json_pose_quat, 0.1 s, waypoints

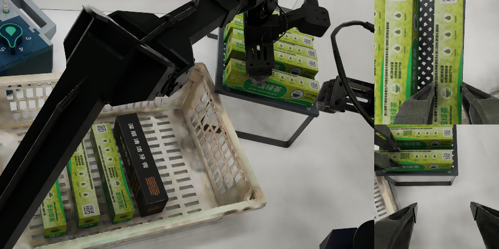R 221 -245 267, 59 -16 -79, -26 -96 0, 69. L 364 -176 177, -6 -40 -91, -97 23 -3, 26. Camera -118 201 713, 54 -31 -78, -18 -95 26
{"right": {"position": [0.221, -0.245, 0.267], "rotation": [0.043, 0.938, -0.126, 0.320], "gripper": 0.069}, "left": {"position": [0.364, -0.176, 0.177], "rotation": [0.152, 0.604, -0.770, 0.141], "gripper": 0.026}}

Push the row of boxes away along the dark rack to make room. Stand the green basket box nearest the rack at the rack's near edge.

{"right": {"position": [0.221, -0.245, 0.268], "rotation": [0.045, 0.938, -0.127, 0.319]}, "left": {"position": [0.360, -0.180, 0.173], "rotation": [0.152, 0.598, -0.775, 0.140], "gripper": 0.000}}
